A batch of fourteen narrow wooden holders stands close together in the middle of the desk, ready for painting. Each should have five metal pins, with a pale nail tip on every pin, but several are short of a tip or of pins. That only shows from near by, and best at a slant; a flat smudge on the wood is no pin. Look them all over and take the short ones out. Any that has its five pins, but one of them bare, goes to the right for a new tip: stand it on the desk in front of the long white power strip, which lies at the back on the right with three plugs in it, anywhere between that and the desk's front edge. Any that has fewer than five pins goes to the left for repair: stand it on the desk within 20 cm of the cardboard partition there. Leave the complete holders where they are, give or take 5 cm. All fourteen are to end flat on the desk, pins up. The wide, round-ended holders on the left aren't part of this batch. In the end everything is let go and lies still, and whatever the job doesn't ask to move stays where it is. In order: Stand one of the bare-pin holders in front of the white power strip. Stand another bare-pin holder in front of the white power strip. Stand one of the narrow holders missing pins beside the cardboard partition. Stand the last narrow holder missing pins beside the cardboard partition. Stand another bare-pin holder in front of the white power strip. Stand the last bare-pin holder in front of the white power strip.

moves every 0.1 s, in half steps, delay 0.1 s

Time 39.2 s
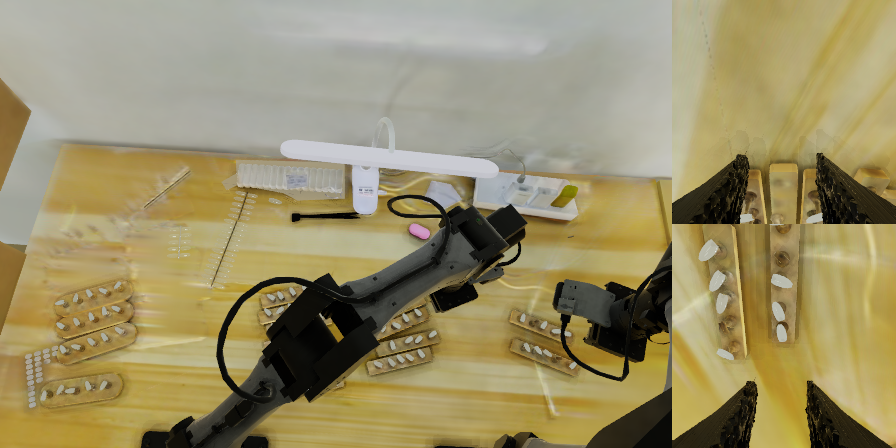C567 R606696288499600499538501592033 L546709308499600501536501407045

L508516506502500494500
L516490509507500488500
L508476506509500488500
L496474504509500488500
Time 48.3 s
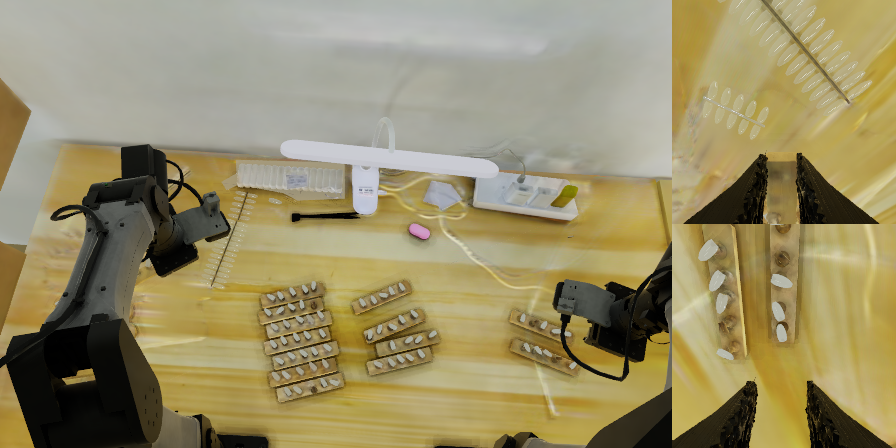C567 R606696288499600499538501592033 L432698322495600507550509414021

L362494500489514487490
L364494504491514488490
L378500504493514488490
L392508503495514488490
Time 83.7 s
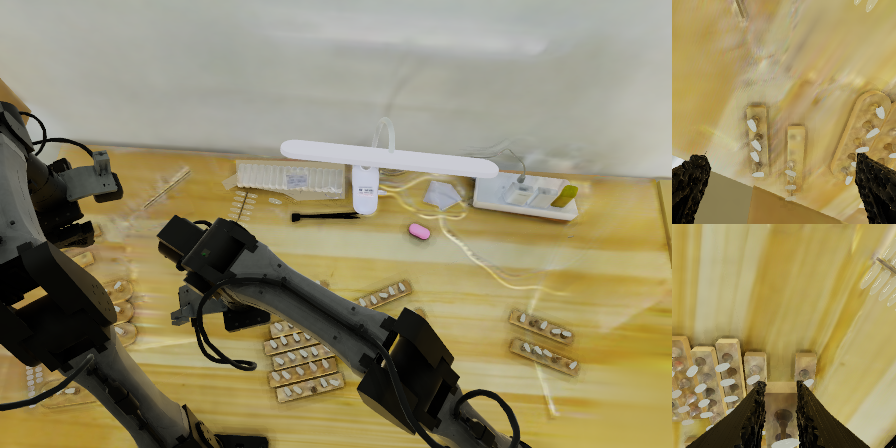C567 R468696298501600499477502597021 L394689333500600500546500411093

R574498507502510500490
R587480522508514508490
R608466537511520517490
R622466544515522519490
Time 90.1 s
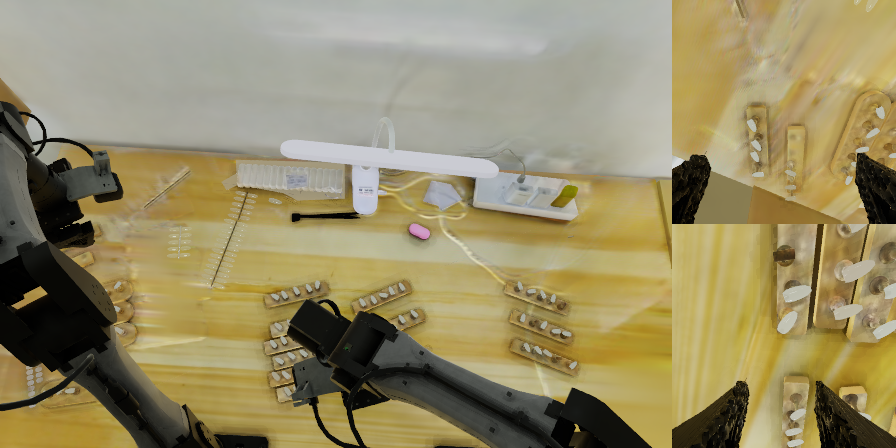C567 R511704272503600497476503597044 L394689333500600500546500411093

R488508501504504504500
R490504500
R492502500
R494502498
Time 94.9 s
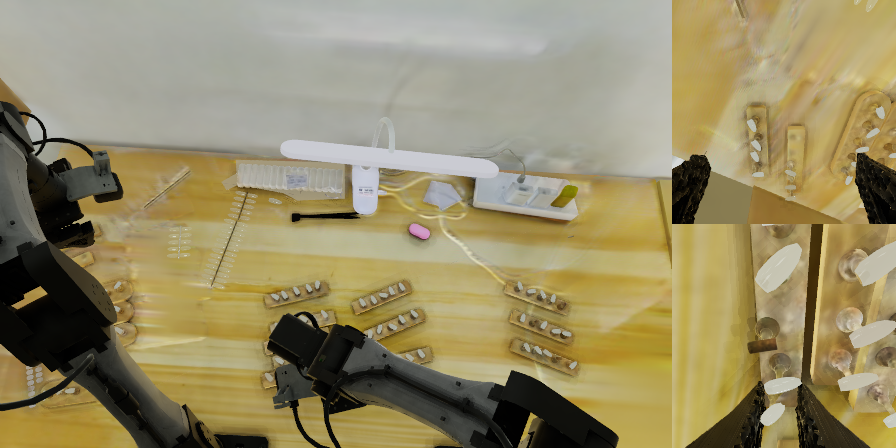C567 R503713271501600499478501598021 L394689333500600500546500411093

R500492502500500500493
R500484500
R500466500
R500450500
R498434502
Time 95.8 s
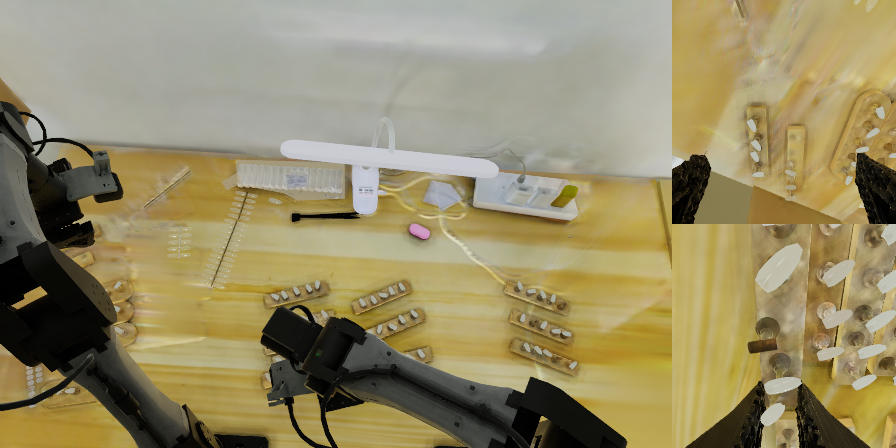C567 R502705271501600499478502598021 L394689333500600500546500411093

R508458496
R506466498
R502468500
R500470500
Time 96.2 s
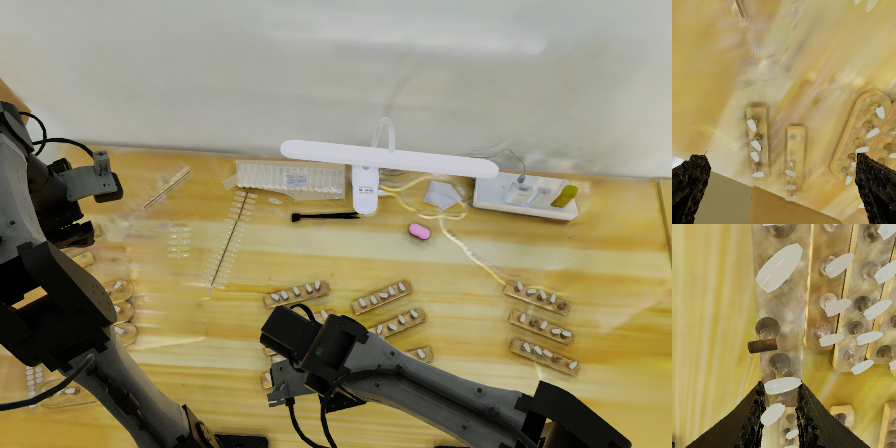C567 R503702271503600497478503598021 L394689333500600500546500411093

R500472502504498504490
R500472502504498504490
R498472502504498506490
R498476502504498504490
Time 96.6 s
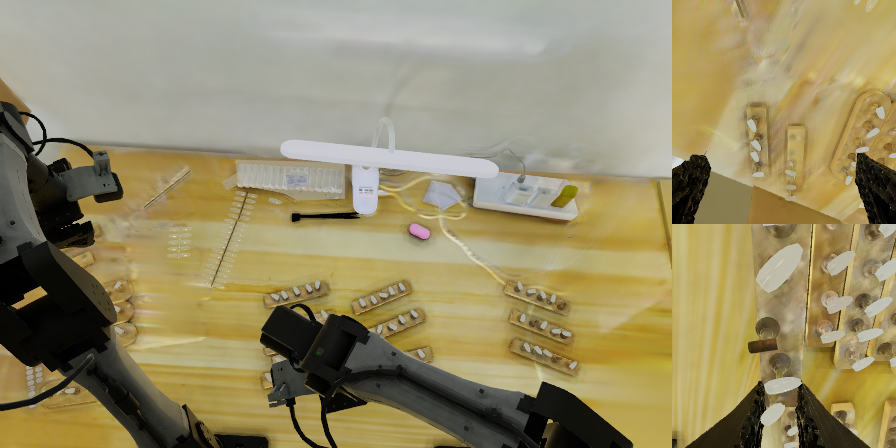C567 R503701271503600498478503598021 L394689333500600500546500411093

R500486502
R502496500
hold
hold
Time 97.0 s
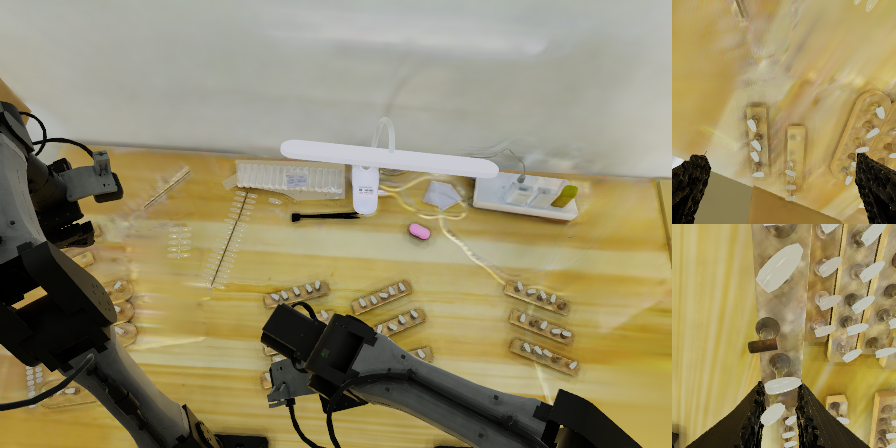C567 R503699271501600499478502598021 L394689333500600500546500411093

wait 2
R518502509500504500490
R535502518
R567502529500510500490
R595506532498514498490
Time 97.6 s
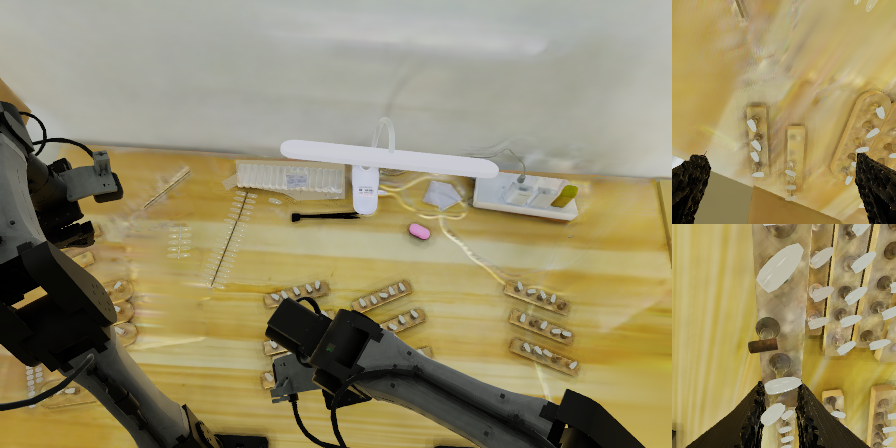C567 R505698273500600499480501598021 L394689333500600500546500411093

R622510540498516498490
R638512545498518498490
R650514549496518498490
R654514549496518496490
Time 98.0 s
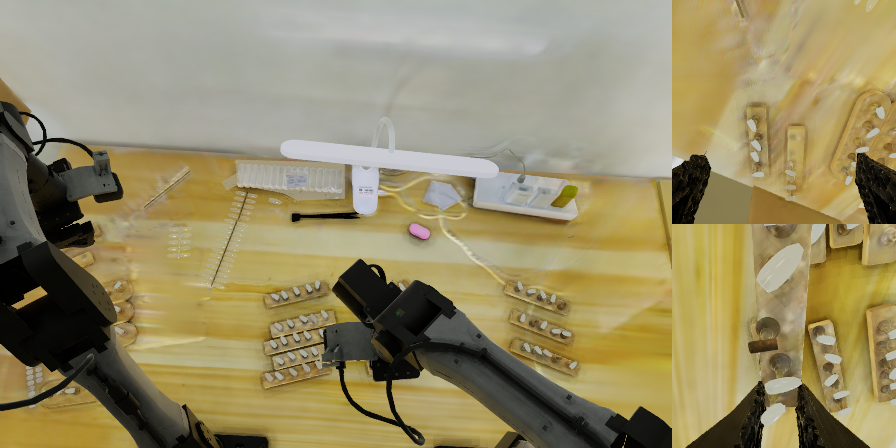C567 R524697282499600500494500600021 L394689333500600500546500411093

R654514547494516496490
R652516543494516496490
R650516543494514498490
R648516545494514498490
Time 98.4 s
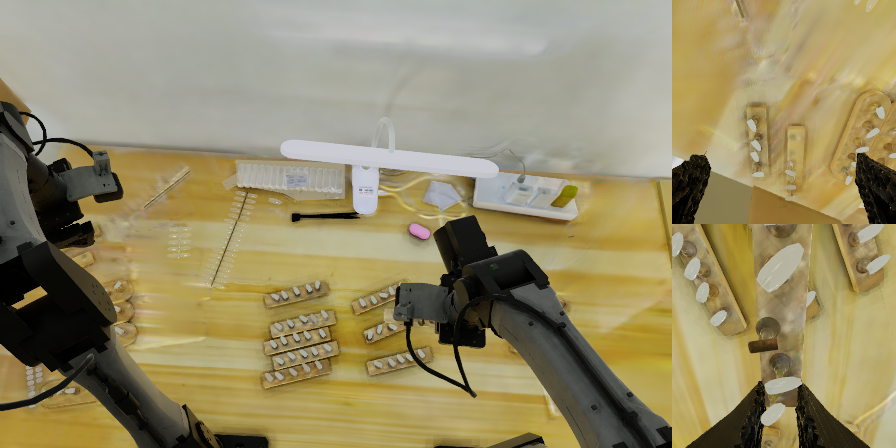C567 R551697293499600501513499599021 L394689333500600500546500411093

R646514553494514500490
R645512565496514500490
R641510567498512500490
R637512564498512500490
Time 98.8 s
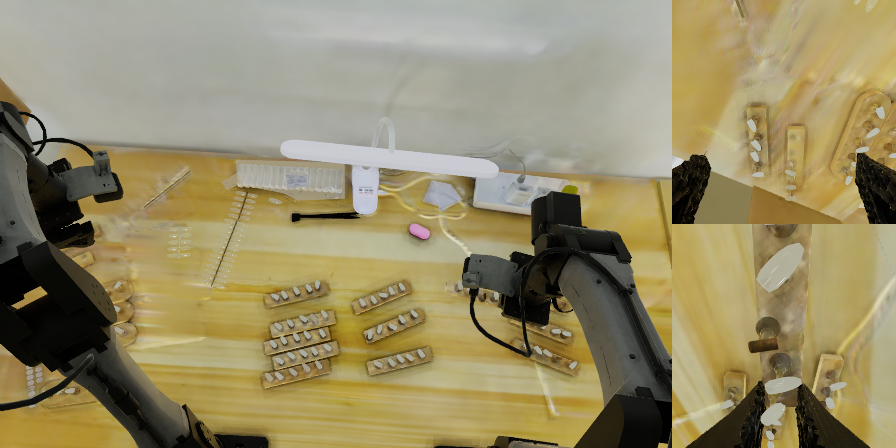C567 R576697302500600500529500596021 L394689333500600500546500411093

R625518558498510502490
R614524549496510502490
R588544534496506502490
R567562525494502502490
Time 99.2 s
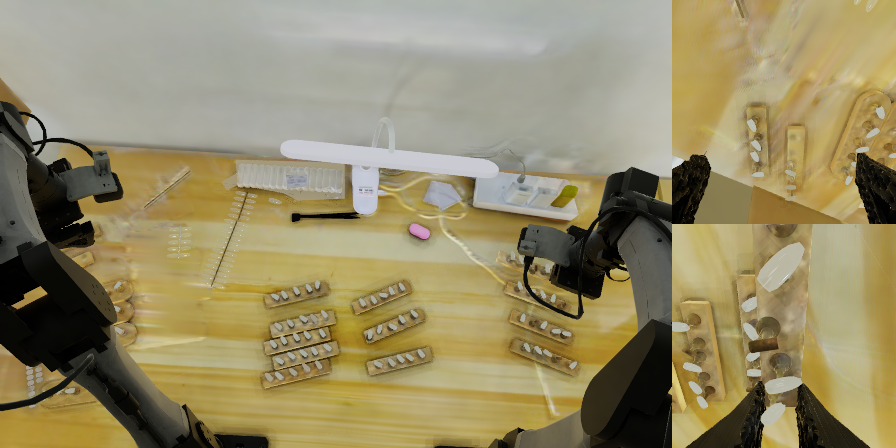C567 R598698312500600501538499593021 L394689333500600500546500411093

R535574514494500504490
R521576515
R511562515
R508556508
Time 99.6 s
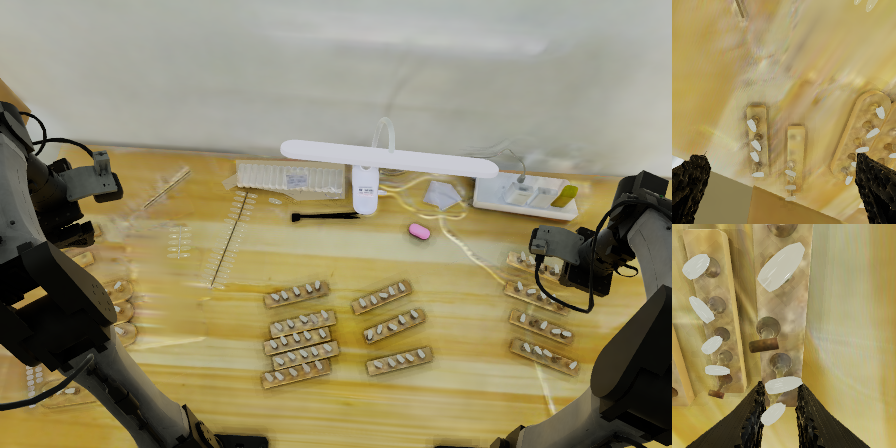C567 R604706314499600498538502592021 L394689333500600500546500411093

R502550500
R500544494
R500538494
R498536492
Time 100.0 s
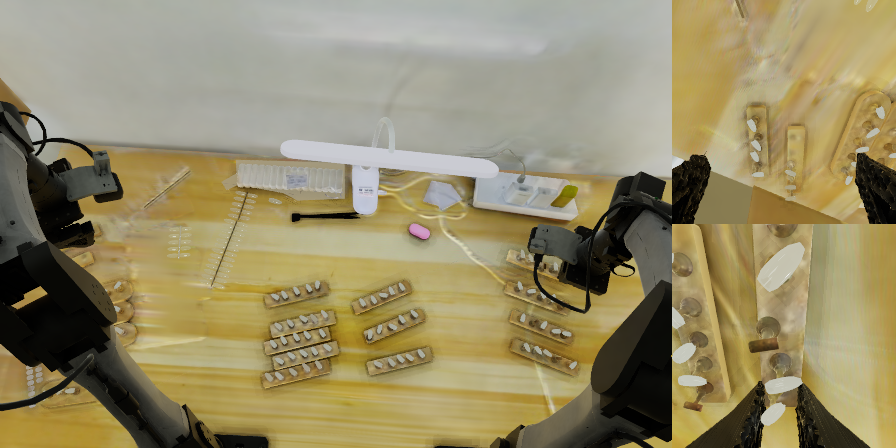C567 R605708316500600501538499592021 L394689333500600500546500411093

R498536490
R498536490
R498530490
R500518496
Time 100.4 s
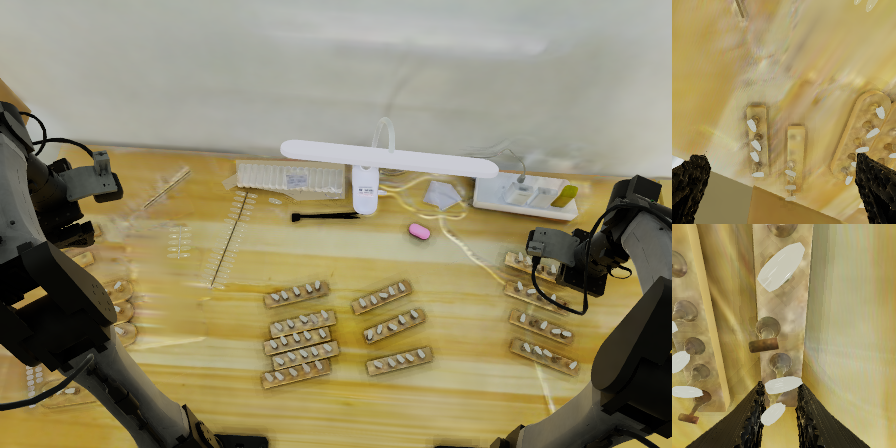C567 R605711315499600499538501592021 L394689333500600500546500411093

R500506500
hold
hold
hold
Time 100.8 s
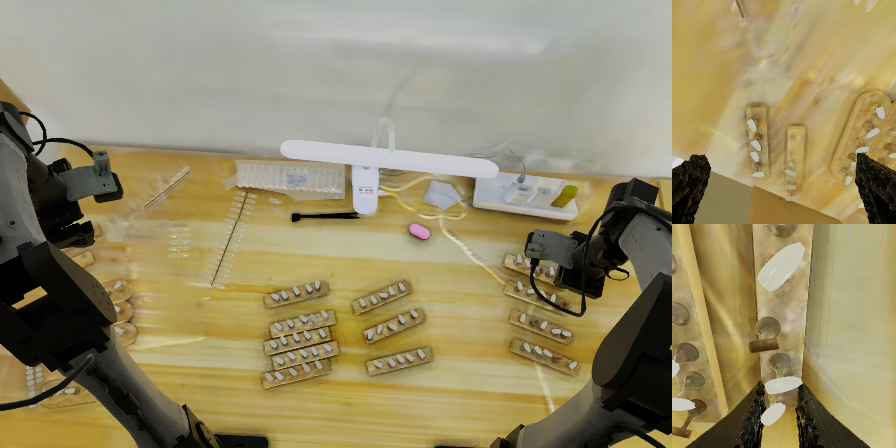C567 R605712315499600499538502592021 L394689333500600500546500411093

hold
R498500498500500500514
R498500498500500500514
R500498500500500500510
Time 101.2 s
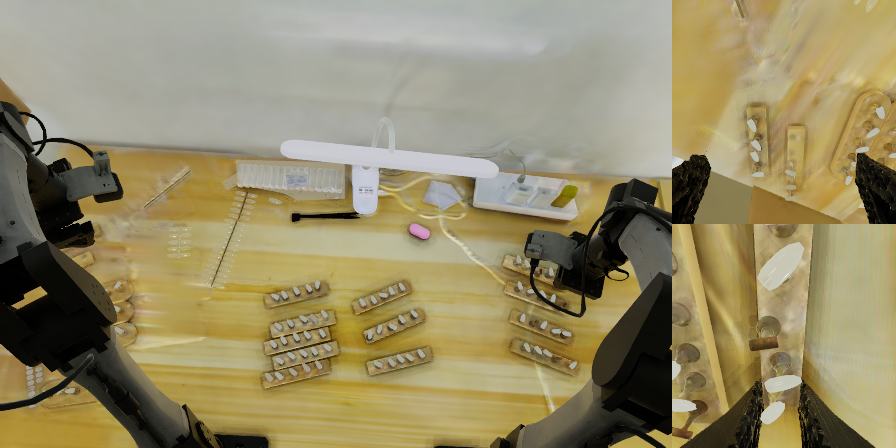C567 R605712314499600498538502592029 L394689333500600500546500411093

hold
R500496502
R500496502
R502482502
R504468502
R506440500
R508410498
R505394488
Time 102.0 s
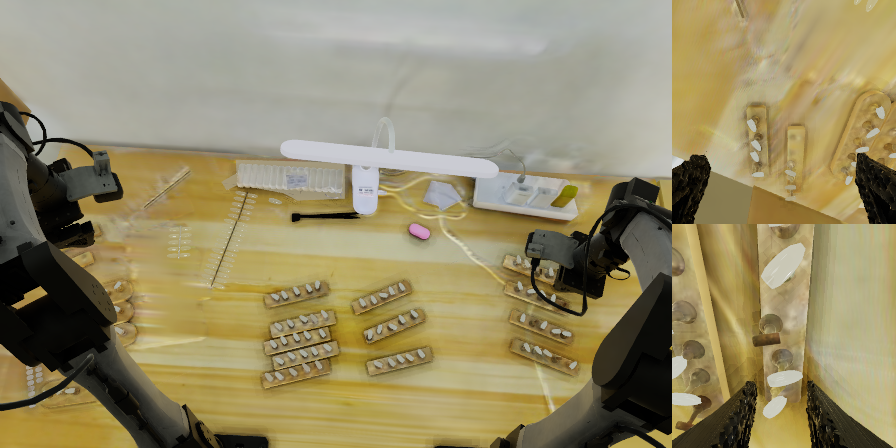C567 R605710315499600498539502592034 L394689333500600500546500411093

R497388472
R486404457498498500540
R480422451498498502540
R482442455496498502540
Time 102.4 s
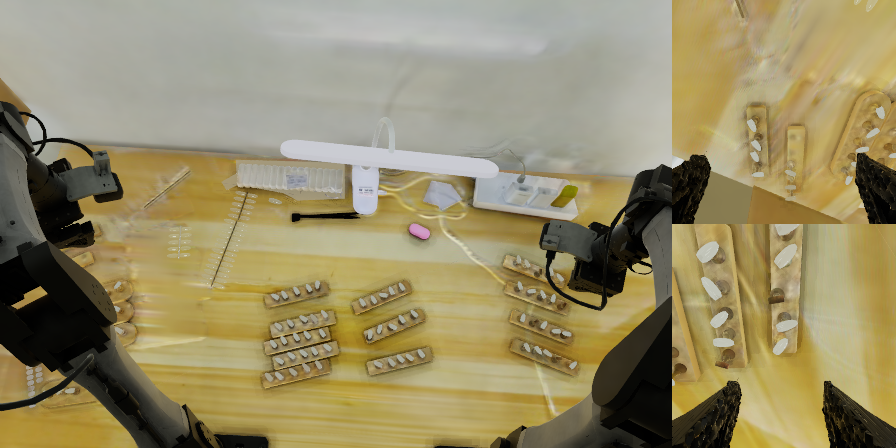C567 R605697312500600500539500592073 L394689333500600500546500411093

R484456461498498502521
R487472469496498502510
R489482475
R491486478
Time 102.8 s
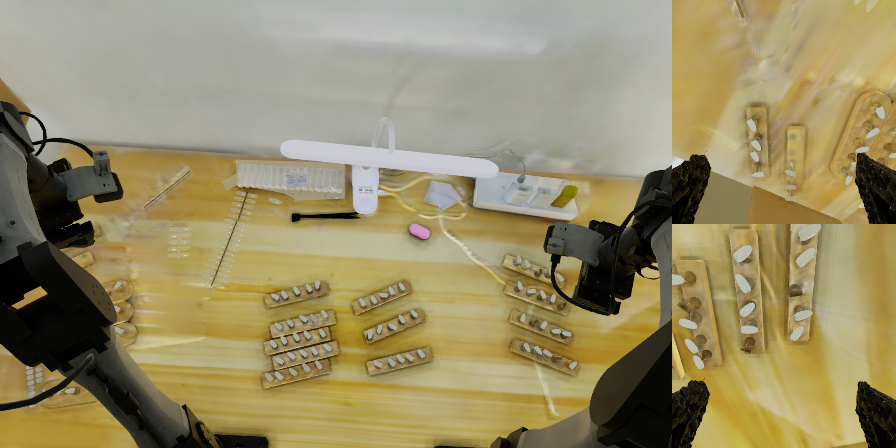C567 R605693310500600500538500592093 L394689333500600500546500411093

R491486480
R491486482
R491486482
R493488484
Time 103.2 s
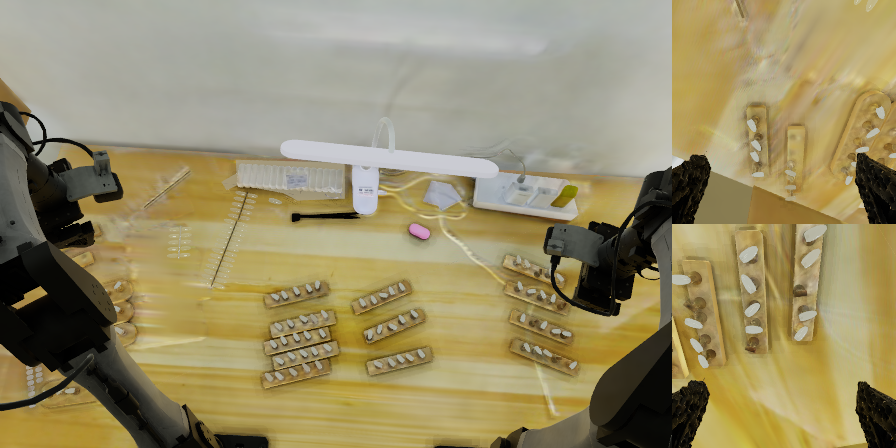C567 R604693309499600499538501593093 L394689333500600500546500411093

R495492488
R498496494
hold
hold
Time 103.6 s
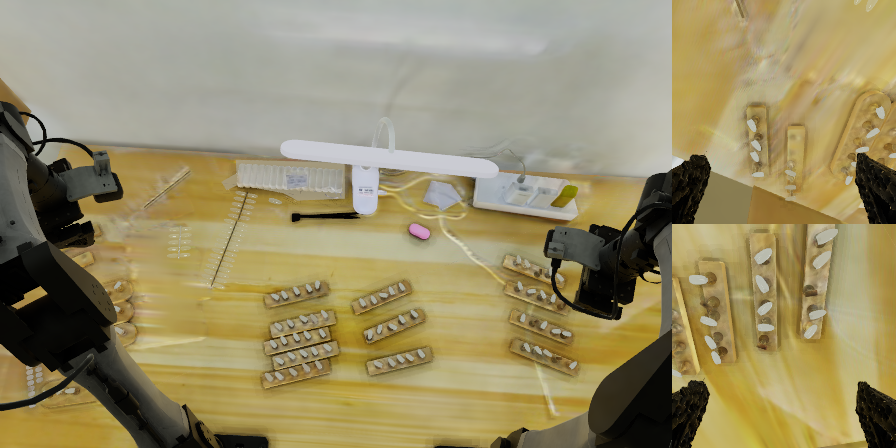C567 R603691307499600499538502593093 L394689333500600500546500411093

hold
hold
hold
hold
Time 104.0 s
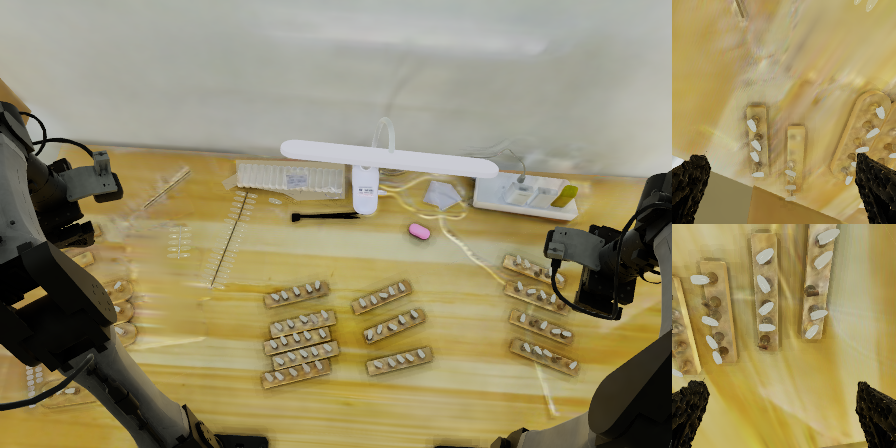C567 R603691307499600498538502593093 L394689333500600500546500411093

hold
hold
hold
hold
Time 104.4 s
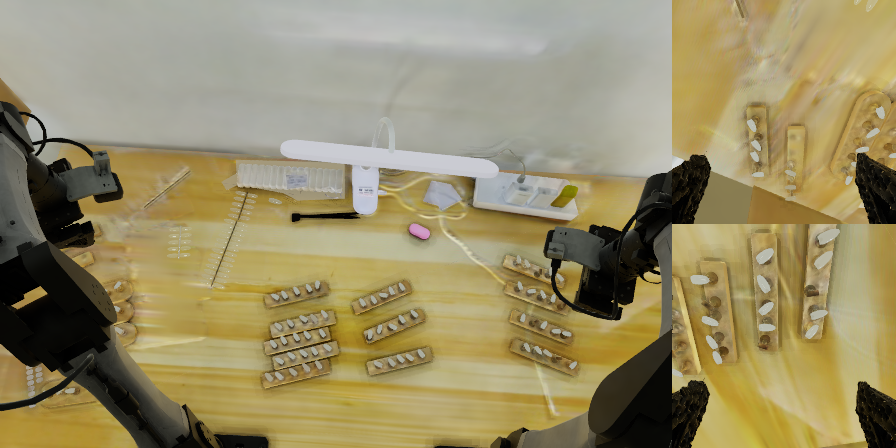C567 R603691307499600498538502593093 L394689333500600500546500411093

hold
hold
hold
hold
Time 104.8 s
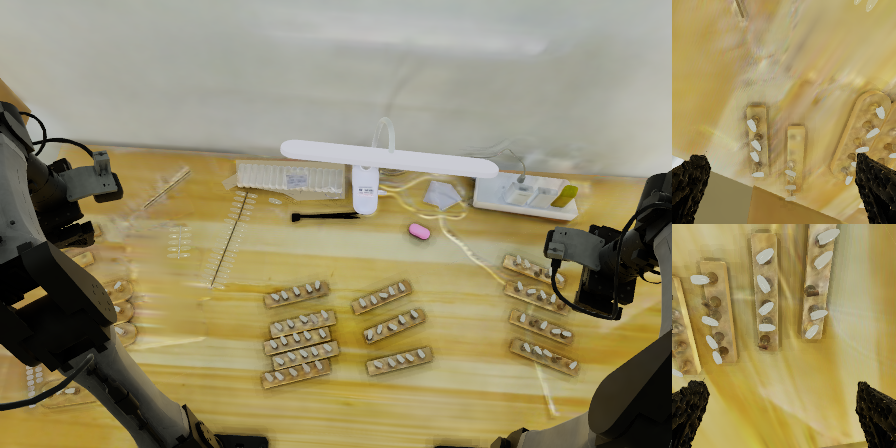C567 R603691307499600498538502593093 L394689333500600500546500411093

done
